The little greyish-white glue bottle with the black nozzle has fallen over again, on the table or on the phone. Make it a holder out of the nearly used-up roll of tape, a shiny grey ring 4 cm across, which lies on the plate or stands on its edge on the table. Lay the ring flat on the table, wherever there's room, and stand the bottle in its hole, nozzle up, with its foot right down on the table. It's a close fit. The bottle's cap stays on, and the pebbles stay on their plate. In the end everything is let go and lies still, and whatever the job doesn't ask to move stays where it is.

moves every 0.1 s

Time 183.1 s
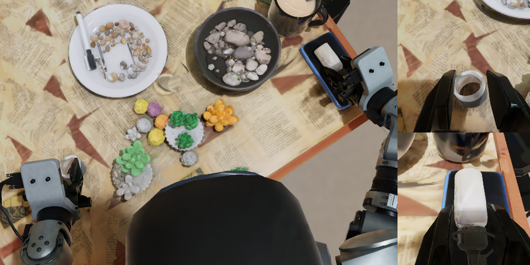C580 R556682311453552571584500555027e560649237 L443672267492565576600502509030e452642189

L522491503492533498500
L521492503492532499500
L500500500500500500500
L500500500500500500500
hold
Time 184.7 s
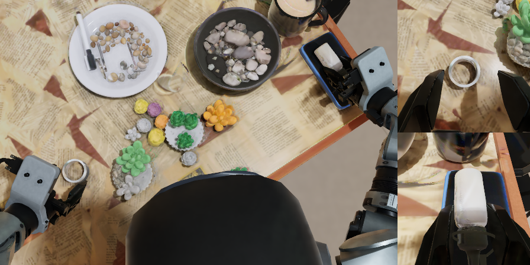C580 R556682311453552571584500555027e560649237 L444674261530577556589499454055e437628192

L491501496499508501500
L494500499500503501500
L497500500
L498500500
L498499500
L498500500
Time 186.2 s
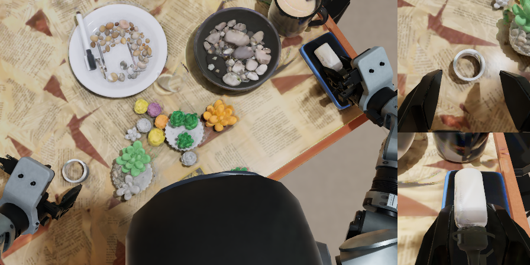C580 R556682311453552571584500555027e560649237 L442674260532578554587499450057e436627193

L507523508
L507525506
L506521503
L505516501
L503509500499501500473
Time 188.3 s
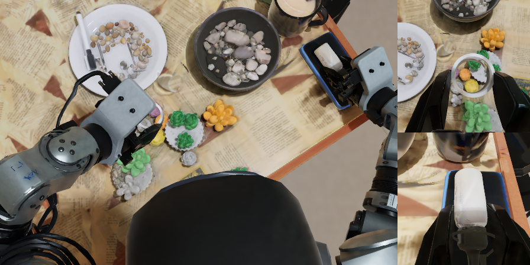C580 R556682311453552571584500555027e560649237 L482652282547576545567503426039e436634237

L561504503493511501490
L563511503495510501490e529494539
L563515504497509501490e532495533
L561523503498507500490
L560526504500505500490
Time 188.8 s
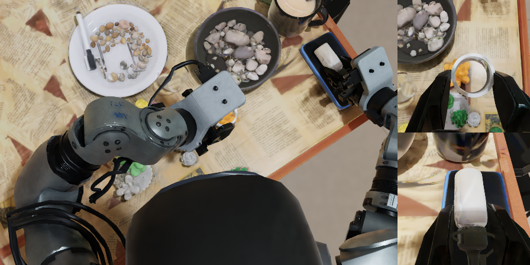C580 R556682311453552571584500555027e560649237 L510659283553578532555497416039e451634254

L555530505501503501490
L553532505502503501490e539508509
L550537503503502501490e537508504
L549540502503502501490
L540534501503502500490
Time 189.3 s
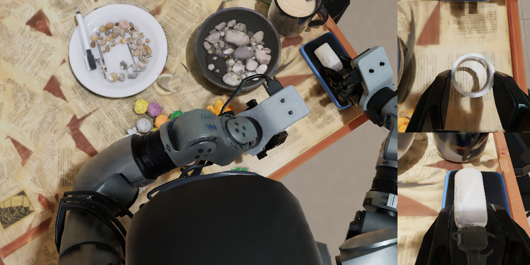C580 R556682311453552571584500555027e560649237 L531674283554579530551498414039e467639256

L528528502
L515514502
L509503502
L505497502
L506495501
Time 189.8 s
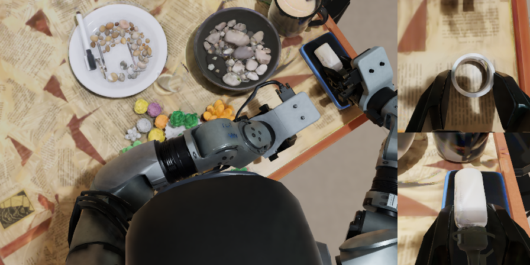C580 R556682311453552571584500555027e560649237 L537682283552579531552500414039e472640255

L506495501
L506494501
L504495501
L503497501
L502498500
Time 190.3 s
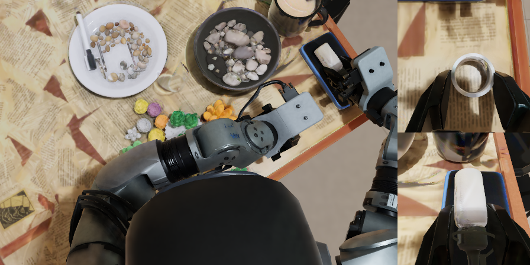C580 R556682311453552571584500555027e560649237 L538681283553579531551500414039e473640255

L501498501
hold
hold
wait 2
L500505500
L500510500
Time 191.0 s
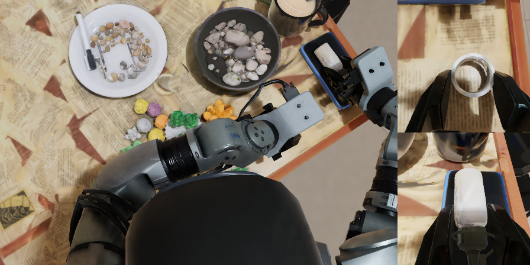C580 R556682311453552571584500555027e560649237 L539681283554578531550500414039e473640255

L500511500
L499509499
L500505499
L500503499
L499503499499500501519
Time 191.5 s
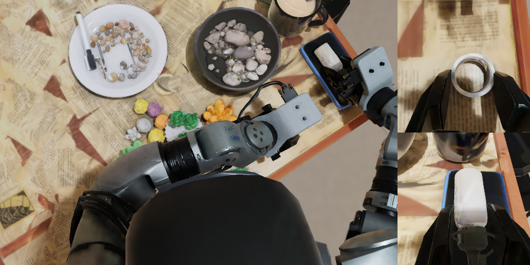C580 R556682311453552571584500555027e560649237 L539683284554578532550500414041e473641255

L499502499499500500519
L499502499500500500513
hold
hold
hold
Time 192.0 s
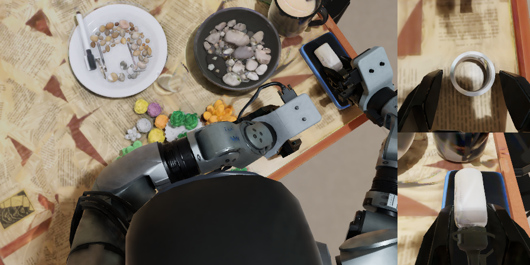C580 R556682311453552571584500555027e561649237 L538684283554578531550500414056e472641255

hold
R500488497498496498490 L498490499
R500476494496492497490 L496480497
R499473488493483493490 L482471494
R498477484491476491490 L471467492
R497484481489472488490 L454471489
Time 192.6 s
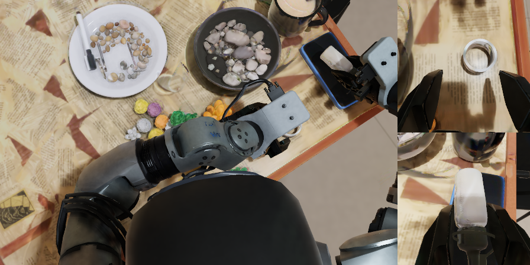C580 R558675306446564554571499571026e568645238 L530675282553579532551501414056e464640254

R495487480488471487490 L447476483
R494488481490470486490 L440479484e447496480
R495489482491470486490e524471513 L442478483e447489475
R495490483493470485490e522470512 L442478484
R492491483494470485490 L442479485
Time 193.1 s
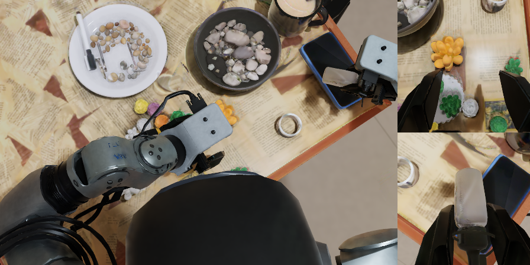C580 R558670297448584518533500595026e578633244 L501668275552580531552500414056e441635244

R490492484496470485490 L456481488500502497500
R492490486498470484490 L467484493502502497500
R494491488500470482490e509475511 L485489498502501497500
R493492488501470482490 L493493502
R489494488503469484490 L501496503
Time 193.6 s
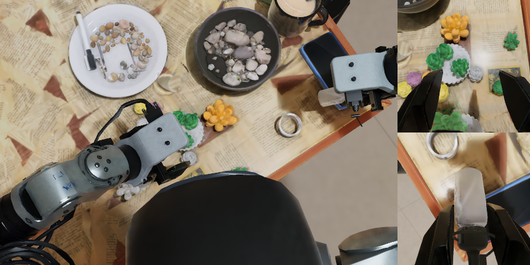C580 R556667291470595496488501599026e581623249 L490664271555578531550499414056e430627233

R489495490505470484490 L499499502
R492495492507470483490 L498499502
R491495493508470483490e503480508 L498499502
R490496494510470484490e502480508 L498499502
R489497494511470485490
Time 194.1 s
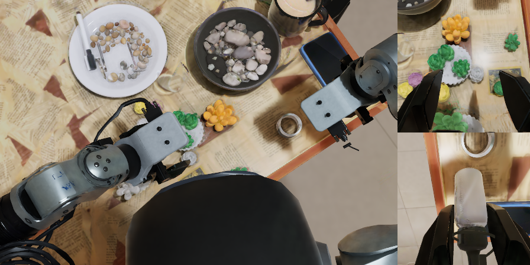C580 R553666286497600497445501584026e582616252 L490663272555578531551499414057e430627233

R486499494512470486490
R487498497515470486490
R487498499517470488490e499491506
R486499500517470489490e499491506
R484501500518470490490
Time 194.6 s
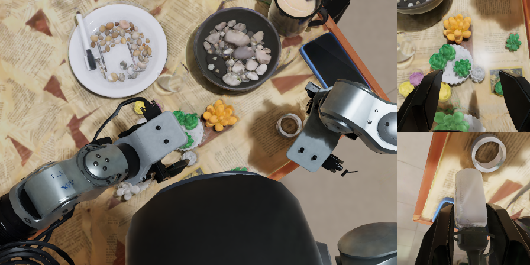C580 R548666284512597520414500551026e582614253 L490663272554578532551499414057e430627233

R482503499518470492490
R480503501520470494490
R479504502520469495490
R483508503516477497490
R488510503511484497490
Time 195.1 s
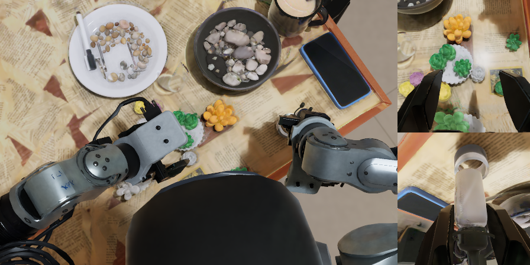C580 R540670284505588546401499513026e581618252 L490663272554578532551499414057e430627233

R494507503506492499490
R498502504504497499490
R500499503
R500499503
R499499503
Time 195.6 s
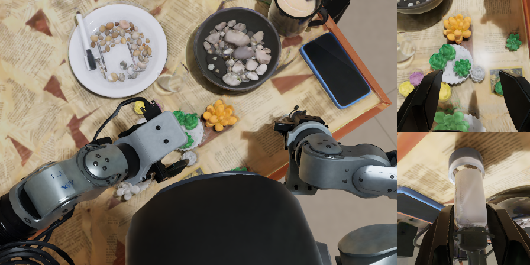C580 R539671284503587550400499508026e581620252 L490663272554578532551499414057e430627233

R499499503
R499499502
R500498502
R500498501
R499499501
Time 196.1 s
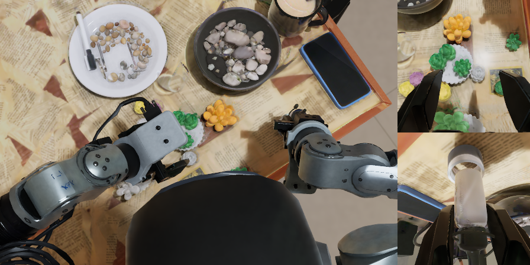C580 R539671284503586551400499508026e581621252 L490663272554578532551499414057e430627233

hold
hold
R501500501
R502501502
R502502502
R502504501
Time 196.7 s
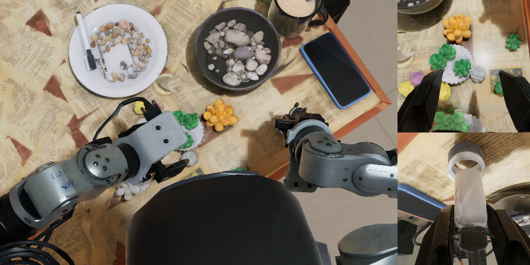C580 R539671285503586551400499508026e581620252 L490663272554578532551499414057e430627233

R502508500
R502511499
R501513499
R501513499
R501513499
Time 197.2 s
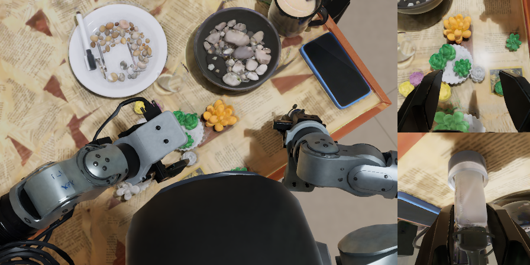C580 R539675285503586551400499508026e581623251 L490663272554578532551499414057e430627233

R501513499
R501509499
R501508499
R501508499
R501506498
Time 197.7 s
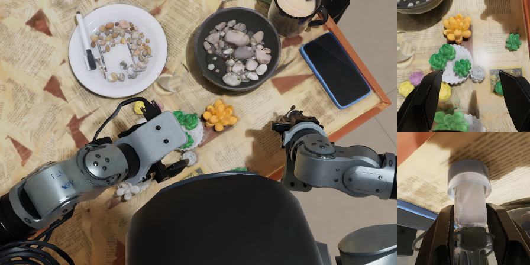C580 R540678286503586551400499508026e580624251 L490663272554578532551499414057e430627233

R501504498
R501504496
R501504496
R501504496
R501504496
R501504496
R501504496
R501504496498500500529
R501504496498500500529
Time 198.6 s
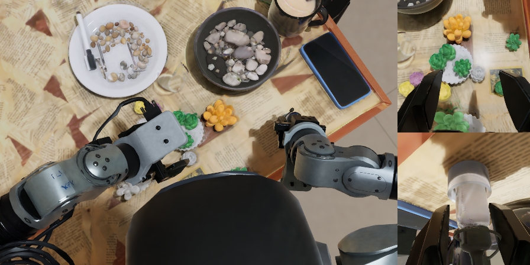C580 R540678286503585552400499508035e580625251 L490663272554578532551499414057e430627233

R501503497499500500519
R500502498
hold
hold
hold
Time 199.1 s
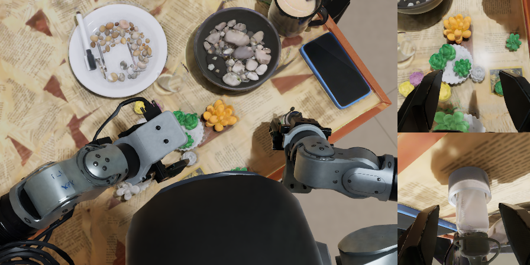C580 R540679285503586551400499508054e580625250 L490663272554578532551499414057e430627233

R500499494
R500497488
R497494477
R496491471
R496491471
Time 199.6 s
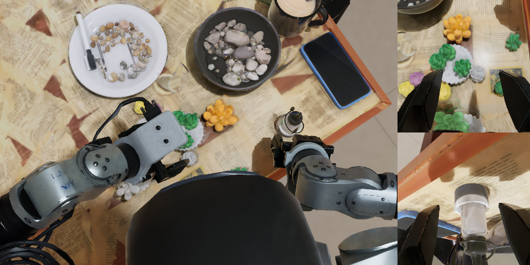C580 R540678276504586550400500509054e581626247 L490663272554578532551499414057e430627233

R494491474
R496494485
R497496493
R498498498
R499499498
